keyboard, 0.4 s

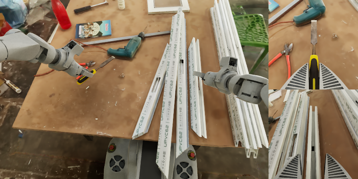R 284 764 538, -17 72 67, 94 32 -11, 63. L -269 749 560, 29 90 33, 75 0 -67, 24. Camera 833, -5 85 52, 100 6 0

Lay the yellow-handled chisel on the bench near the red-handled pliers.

R> a4 f9 x1 L> a4 f24 w4 e1 x24
